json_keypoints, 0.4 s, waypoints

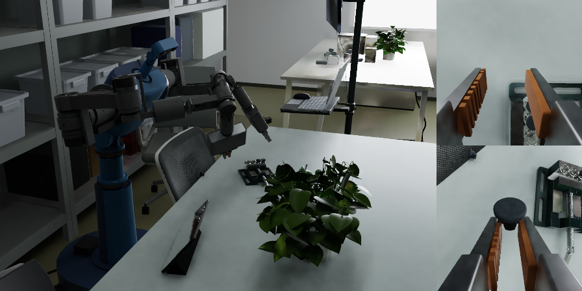R 444 -85 153, -20 57 -79, 76 60 24, 11. L 530 190 142, 45 28 -85, 52 -85 0, 27. Camera 988 -1676 805, -32 88 -34, 94 34 0
{"right": {"points": [467.9, -153.8, 248.4, 432.1, -94.4, 149.2, 455.6, -75.8, 156.7]}, "left": {"points": [475.5, 156.7, 243.7, 542.3, 169.9, 142.1, 517.9, 210.1, 142.2]}}

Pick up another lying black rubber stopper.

{"right": {"points": [466.9, -152.6, 248.5, 431.9, -92.3, 149.8, 452.7, -75.6, 156.5]}, "left": {"points": [473.6, 147.9, 237.4, 544.9, 154.1, 138.3, 525.1, 197.0, 138.0]}}
